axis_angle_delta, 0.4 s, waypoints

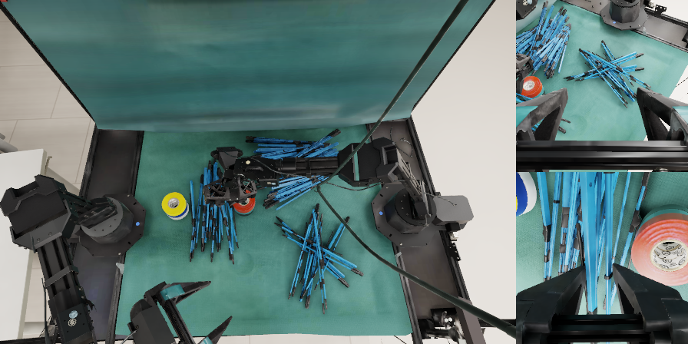R 35 108 95, -9 29 -95, 20 -93 -30, 20. L -258 96 365, 49 -76 -43, -84 -55 1, 70. Camera -287 19 980, 43 -2 -90, -4 -100 0

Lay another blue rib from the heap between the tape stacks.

right position: 4.9 4.5 -0.3; rotation: 0.20 0.02 -0.98 11.4; gripper: 0.0
left position: 0.0 0.0 0.0; rotation: 0.94 -0.29 0.20 0.1; gripper: 7.0
